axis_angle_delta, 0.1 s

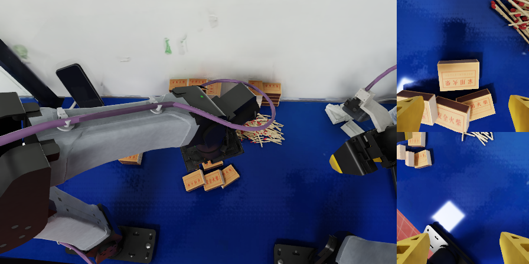R 192 -243 147, -1 50 -86, 49 -75 -44, 61. L 211 16 62, 16 -4 -99, 40 -91 10, 75. Camera -12 -13 619, 45 11 -89, 11 -99 -7

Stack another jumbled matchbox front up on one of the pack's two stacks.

right position: 0.0 0.0 0.0; rotation: 0.92 -0.38 -0.10 0.1; gripper: 6.2
left position: 0.2 0.1 -0.7; rotation: 0.55 0.68 -0.49 0.9; gripper: 7.5
